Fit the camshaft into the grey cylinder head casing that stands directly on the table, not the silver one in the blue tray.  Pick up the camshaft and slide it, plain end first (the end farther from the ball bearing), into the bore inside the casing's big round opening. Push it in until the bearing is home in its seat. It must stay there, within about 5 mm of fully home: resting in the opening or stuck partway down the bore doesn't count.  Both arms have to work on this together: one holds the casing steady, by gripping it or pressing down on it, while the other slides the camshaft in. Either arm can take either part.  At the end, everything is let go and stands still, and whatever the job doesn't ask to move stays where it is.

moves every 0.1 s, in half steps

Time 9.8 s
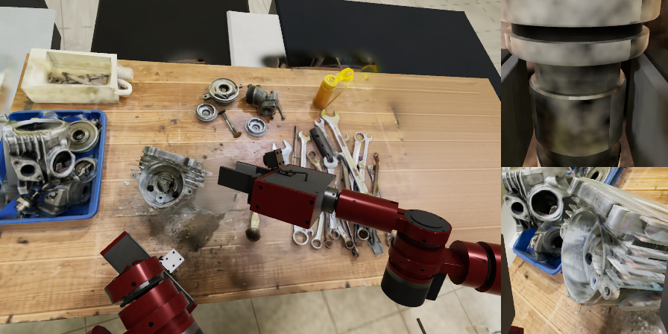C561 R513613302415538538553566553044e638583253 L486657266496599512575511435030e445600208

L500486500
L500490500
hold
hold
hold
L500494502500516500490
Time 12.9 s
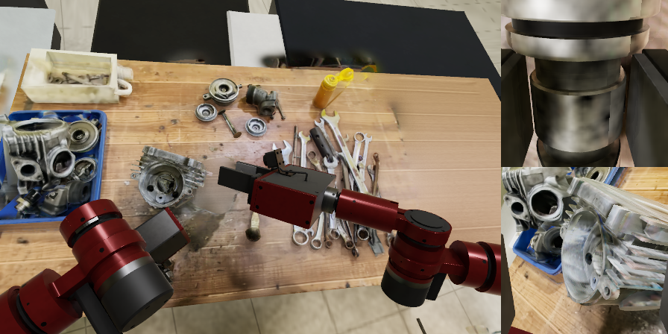C561 R513613302415538538553566553044e638583253 L485655272513599501421511439030e436590217

L499500506500534502490e511486506
L503498503500534500490
L501500504500534500490
L499504504500534500490
L499504506500534500490
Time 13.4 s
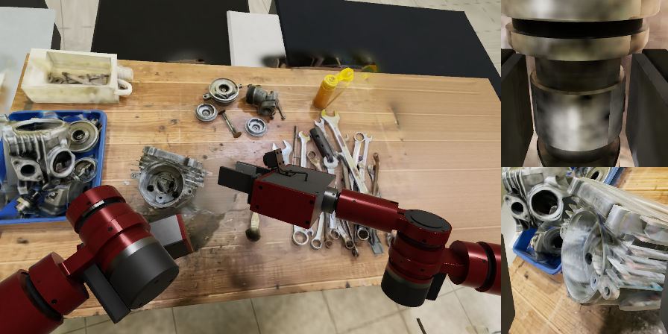C561 R513613302415538538553566553044e638583253 L485656273512599496405511469030e438585220

L499506506500534500490
L501504504500520500490
L500506500
L502506500
hold
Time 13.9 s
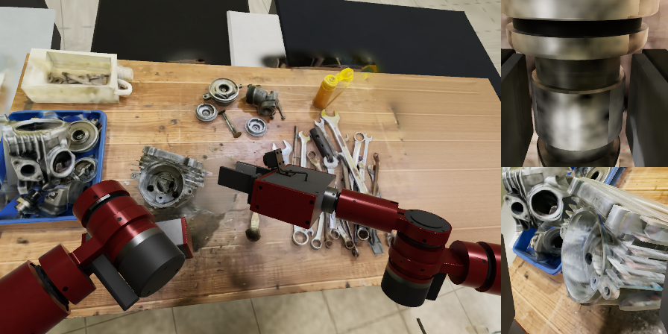C561 R513613302415538538553566553044e638583253 L485657274512599495402511481030e440582221

L500502500500500500516
L500502500500500500516
L500500498500500500509
hold
hold
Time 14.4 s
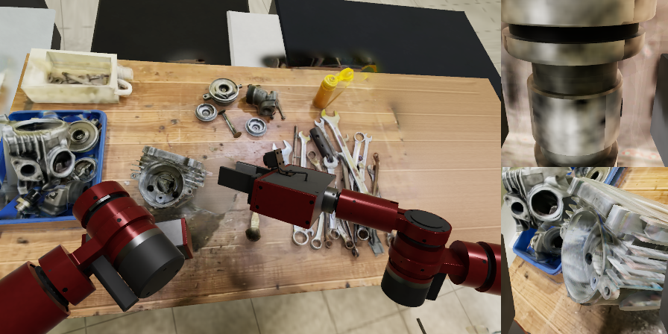C561 R513613302415538538553566553044e638583253 L485657274512599495402511481046e440582221

hold
L500488500
L498476500
L498482502
L500482502
L500474500
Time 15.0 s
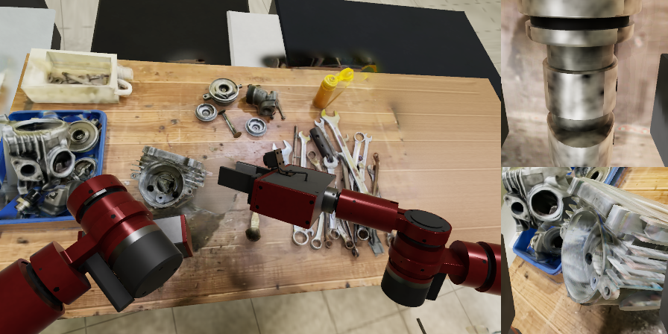C561 R513613302415538538553566553044e638583253 L485652274512599495402511481046e439582221

L498472502
L498472502
L498472502e500500500
L498480502
L504490499
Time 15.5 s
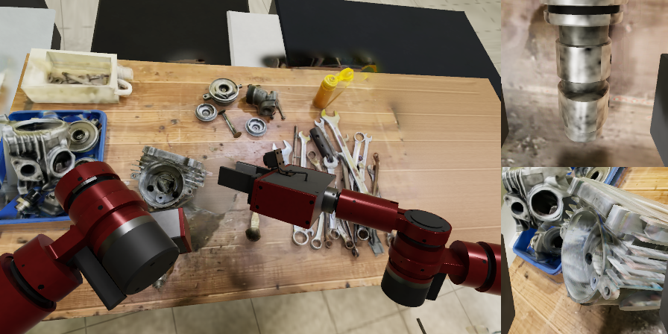C561 R513613302415538538553566553044e638583253 L484646274512599495402511481046e439581221

hold
hold
hold
L500502500504500501500e499510496
L502506500511504504500e499528488
L504508499518506506500e501546477
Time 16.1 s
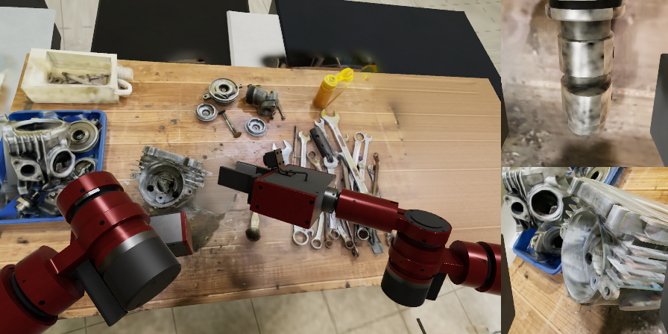C561 R513613302415538538553566553044e638583253 L485646274510600501402510483046e438585219

L506504499526504507500e503562465
L509498494529502504500e502572454
L508492488529498500500e503570450
L505486485526494496500e503562450
L503484485520492496500e503548458
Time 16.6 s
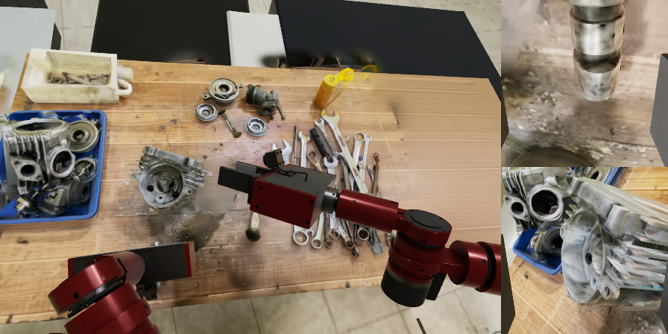C561 R513613302415538538553566553044e638583253 L486643273507596527402512484046e439601209

L499490488512494497500e503528475
L501496494e499512488
hold
hold
hold
hold
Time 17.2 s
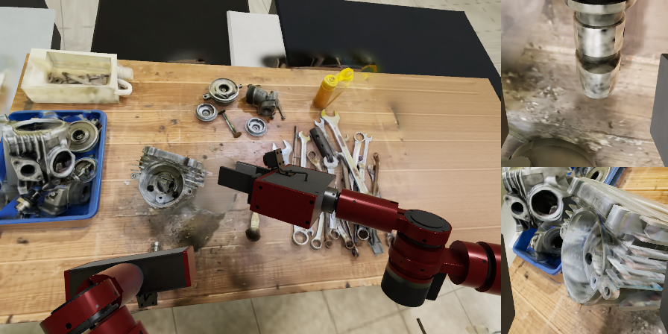C561 R513613302415538538553566553044e638583253 L486642272507595530402513483046e439605204

L499504486504500499500e500516484
L500512453510498500500e503548446
L504518423514496499500e506566417
L505514431509496496500e504552425
L503508467e503522465
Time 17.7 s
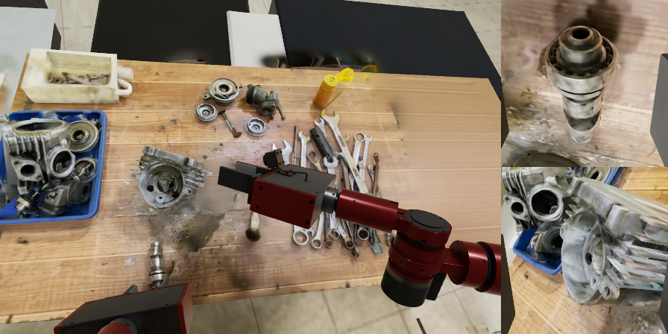C561 R513613302415538538553566553044e638583253 L486644260507592539403516482046e440615192

L502504491
hold
hold
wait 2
L502508502
L503518503
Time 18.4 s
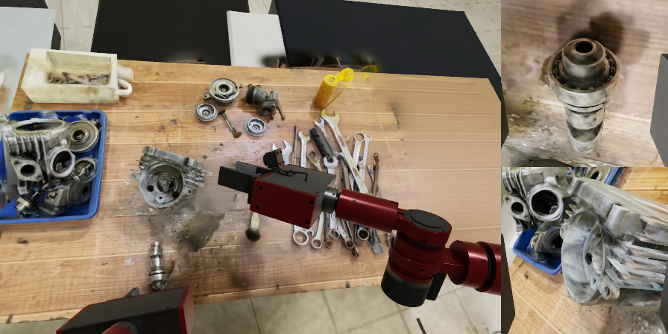C561 R513613302415538538553566553044e638583253 L487646260508592539403516482046e441615191

L503524503500498500492e521508475
L502524502500496500492e529508471
L507522496498498498493
L504520501500500500495
L502516502
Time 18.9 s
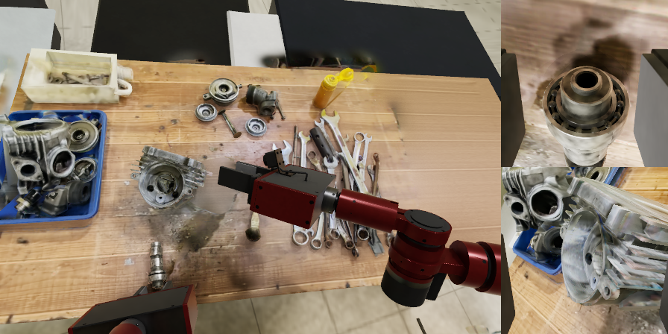C561 R513613302415538538553566553044e638583253 L487652261507592539403516481035e444617187

L502514500e521502483
L500514502498498500494e524502480
L504516501498498498494
L500512502
L498512502
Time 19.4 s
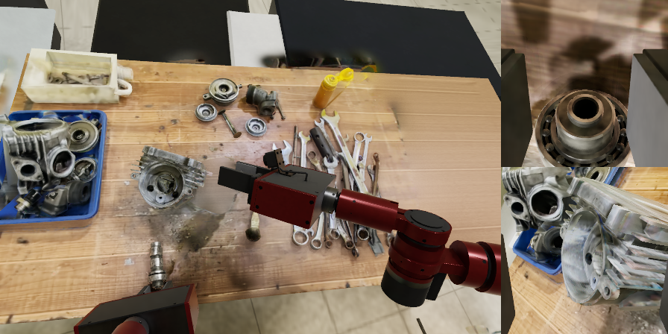C561 R513613302415538538553566553044e638583253 L488655261507592539403516480030e446617184

L500512502
L500508500e512500489
L498502500500500500490e512500491
L502500500500500500490
L500500500500500500484
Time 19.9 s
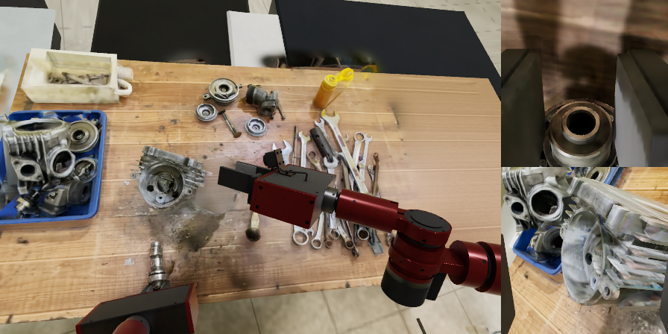C561 R513613302415538538553566553044e638583253 L488656262507592539403516480020e447618183

L500500500500500500485
L500500500500500500487
L500500500500500500491
L500500500500500500491
L500492500500500500491
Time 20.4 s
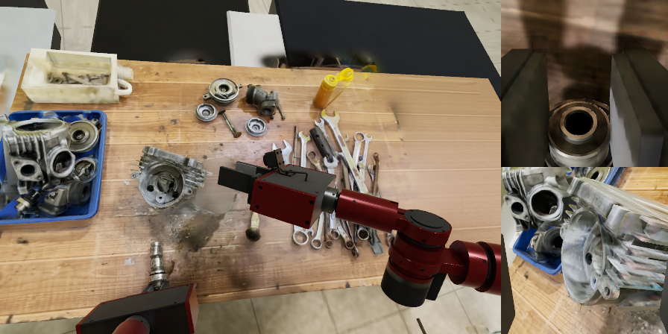C561 R513613302415538538553566553044e638583253 L488656262507592539403516480019e447618183

L500484500
L500478502
L500474502
L502478502
L502490502
